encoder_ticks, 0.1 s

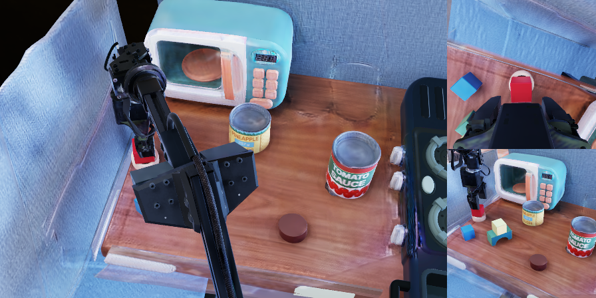R joints 32 39 -23 1 70 -78, 375 234 68, 1 1 -100, 94 34 1, 55. Camera -108 13 730, 58 12 -80, 21 -98 0
2410,2494,1789,2058,2849,1156,55

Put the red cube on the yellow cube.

2413,2504,1790,2056,2842,1157,56
